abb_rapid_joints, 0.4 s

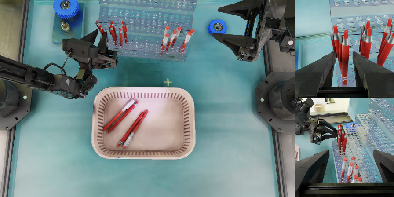R joints -44 -40 64 -63 -32 54, 144 -180 267, 27 95 -13, 96 -27 2, 63. L joints -1 15 46 96 73 -152, 191 138 110, 95 -25 -21, -25 -97 1, 23. Camera -161 6 793, 21 -2 -98, 0 -100 2
T_ROB_R: MoveAbsJ [-43.9,-39.9,64.1,-62.9,-31.8,54.2], vmax, fine, tool0;
T_ROB_R: g_MoveTo 63.1;
T_ROB_L: MoveAbsJ [-0.8,15.1,45.7,96.0,73.0,-151.6], vmax, fine, tool0;
T_ROB_L: g_MoveTo 22.7;

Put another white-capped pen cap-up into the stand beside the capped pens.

T_ROB_R: MoveAbsJ [-21.6,-35.4,59.4,-52.9,-10.5,38.1], vmax, fine, tool0;
T_ROB_R: g_MoveTo 63.8;
T_ROB_L: MoveAbsJ [-4.5,7.4,46.9,88.2,69.9,-144.1], vmax, fine, tool0;
T_ROB_L: g_MoveTo 14.5;
